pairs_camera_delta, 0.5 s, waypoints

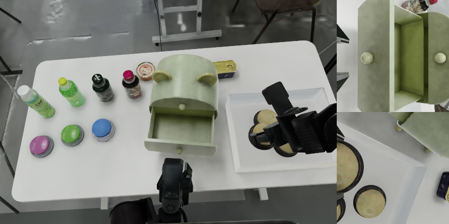R 292 61 794, -10 9 99, 90 -41 13, 71. L 28 165 777, 12 -42 90, 99 7 -10, 42. Camera 909, -6 -43 -90

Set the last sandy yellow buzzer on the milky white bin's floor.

R: position x=+15 y=+37 z=+79 rotation rx=-0.2 ry=-0.4 rz=-0.9 grip=-15 | L: position x=+0 y=+0 z=+0 grip=-1
